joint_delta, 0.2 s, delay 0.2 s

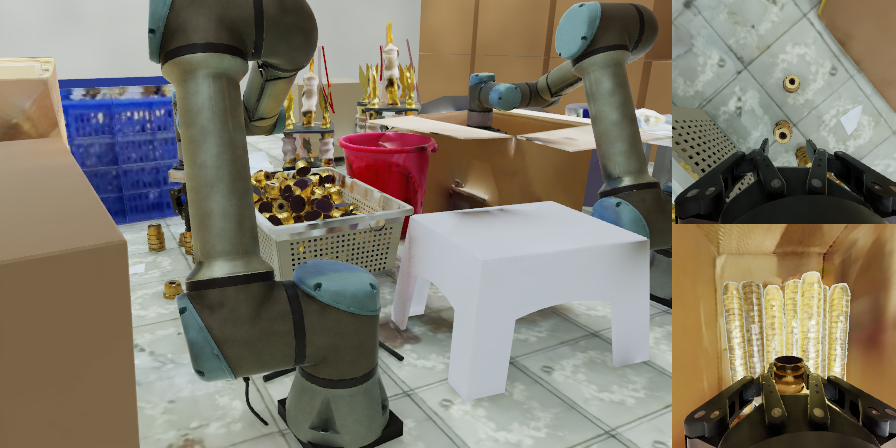R joints 76 -62 88 -116 -91 -16, 665 -462 119, 0 -1 -100, -4 100 -1, 46. L joints 78 -66 94 -118 -91 34, 632 433 116, 0 0 -100, 71 71 0, 63. Camera -580 765 541, 82 -47 -32, -50 -87 0

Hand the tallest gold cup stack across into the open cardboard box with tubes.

R500519519464500499460 L500500500500500500499
